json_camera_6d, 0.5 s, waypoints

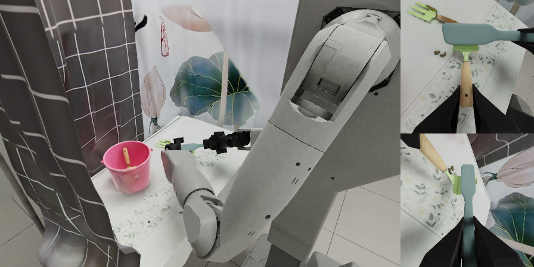R 38 54 1216, -65 15 74, -14 -99 7, 17. L -69 141 1146, 17 30 94, 98 -17 -12, 22. Base. Camera 850, 0 -83 -56
{"right": {"position": [0.038, 0.054, 1.216], "rotation": [-0.746, 0.054, -0.664, -0.138, -0.988, 0.074], "gripper": 0.017}, "left": {"position": [-0.069, 0.141, 1.146], "rotation": [-0.123, -0.940, 0.319, 0.978, -0.170, -0.123], "gripper": 0.022}, "base": [0.000, 0.000, 0.000]}

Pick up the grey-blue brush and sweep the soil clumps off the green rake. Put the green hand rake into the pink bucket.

{"right": {"position": [0.113, 0.042, 1.204], "rotation": [-0.748, 0.065, -0.660, -0.148, -0.987, 0.071], "gripper": 0.000}, "left": {"position": [-0.069, 0.140, 1.146], "rotation": [-0.123, -0.940, 0.319, 0.978, -0.170, -0.124], "gripper": 0.000}, "base": [0.000, 0.000, 0.000]}
